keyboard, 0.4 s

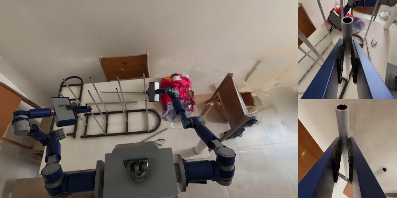R -62 1190 825, -54 71 45, -3 52 -85, 8. L -357 816 462, 72 57 40, 49 0 -87, 9. Camera 1228, -2 84 54, 100 3 0

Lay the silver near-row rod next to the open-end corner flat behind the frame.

R> f10 s6 k1 e1 x8 L> x9
